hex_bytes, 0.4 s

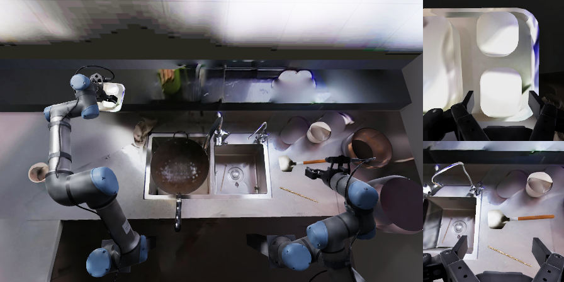R 490 1000 212, -1 88 47, 100 1 1, 88. L -556 1238 650, 2 98 21, 100 0 -8, 77. Camera 1413, 3 95 32, 100 -3 0

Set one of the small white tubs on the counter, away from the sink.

8008008008008008000008027FD8B57FE7E2821959
